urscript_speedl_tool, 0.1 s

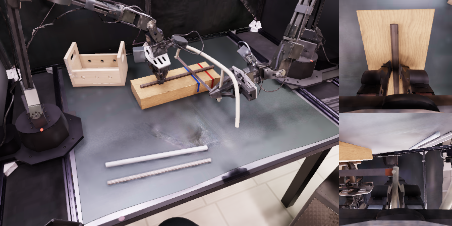R 130 490 615, -95 16 -28, 26 -11 -96, 2. L -39 533 749, 13 99 6, -38 0 92, 12. Camera 596, -1 68 73, 100 1 0

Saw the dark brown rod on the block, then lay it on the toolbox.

speedl(in_tool([0.047, 0.120, -0.034, -0.02, 0.06, -0.06]), a=5) # right
rq_move(255) # right
speedl(in_tool([0.000, 0.000, 0.000, 0.00, 0.00, 0.00]), a=5) # left
rq_move(255) # left
